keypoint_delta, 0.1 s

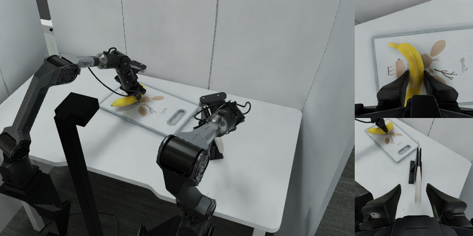R 112 839 874, -10 80 59, 96 -7 26, 60. L -176 989 1228, 17 96 24, 80 1 -61, 34. Camera 1029, 0 67 74, 100 0 0

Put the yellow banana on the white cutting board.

R509498499502499501494505494 L503500500477498522531498481
